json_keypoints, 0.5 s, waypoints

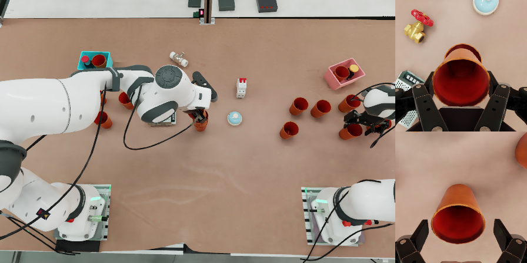R 307 -645 72, -17 7 -98, -38 -93 0, 88. L 341 48 190, 14 -20 -97, -81 -59 0, 68. Camera -39 29 1061, 32 2 -95, 1 -100 -1
{"right": {"points": [327.8, -652.8, 190.1, 327.3, -594.8, 72.0, 286.6, -694.9, 72.4]}, "left": {"points": [324.3, 72.1, 306.4, 305.5, 22.2, 190.1, 376.8, 74.3, 189.8]}}

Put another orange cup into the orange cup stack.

{"right": {"points": [326.3, -650.9, 178.5, 326.5, -592.4, 60.5, 287.7, -693.8, 60.1]}, "left": {"points": [332.7, 62.1, 291.0, 326.7, 27.8, 173.7, 366.0, 55.9, 173.4]}}
